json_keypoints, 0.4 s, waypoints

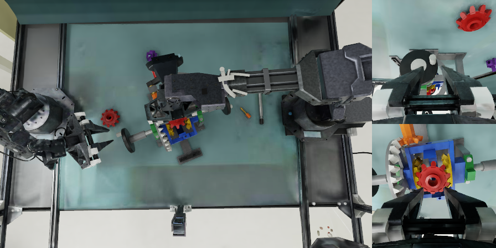R -33 5 172, -5 0 -100, 23 -97 -1, 36. L -85 219 118, 21 -57 -80, 93 36 -1, 30. Camera -161 -10 797, 16 -2 -99, -2 -100 2
{"right": {"points": [-26.6, 5.0, 292.2, -39.3, 32.2, 172.6, -26.5, -22.8, 172.1]}, "left": {"points": [-109.8, 287.2, 213.7, -61.3, 228.2, 117.8, -107.9, 210.3, 118.3]}}

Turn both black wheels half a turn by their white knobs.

{"right": {"points": [-23.0, -74.5, 308.4, -38.8, -30.1, 194.5, -3.3, -73.2, 186.8]}, "left": {"points": [-109.8, 287.1, 213.8, -61.4, 228.1, 117.9, -107.6, 210.4, 118.3]}}
